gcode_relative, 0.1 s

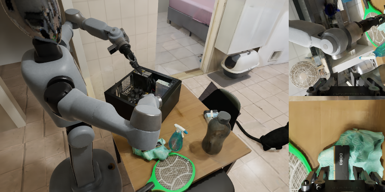R 335 -271 75, -9 -12 -99, -2 99 -12, 44. L 395 -42 424, 13 -93 -35, 29 38 -88, 25. Camera 73 -798 973, 31 68 -66, 91 -42 0

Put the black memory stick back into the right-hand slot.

T1 G91 G1 X-0.1 Y0.3 Z-2.0 A0.0 B0.0 C0.0 S44.6
T2 G91 G1 X0.0 Y0.0 Z0.0 A0.0 B0.0 C0.0 S26.4
